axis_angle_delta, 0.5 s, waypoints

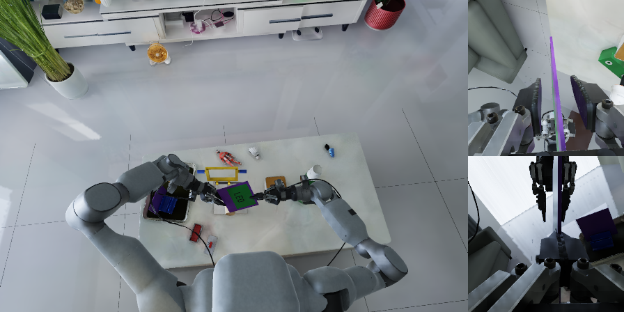R 369 -61 383, 1 100 -9, 87 -5 -50, 3. L 362 60 359, -36 -75 -55, 87 -5 -50, 27. Camera 69 29 1474, 42 -2 -91, -7 -100 -1

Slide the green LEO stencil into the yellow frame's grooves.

right position: 0.1 0.0 0.1; gripper: 0.0
left position: -0.7 -1.3 -0.7; rotation: -0.18 0.35 -0.92 0.5; gripper: 2.4
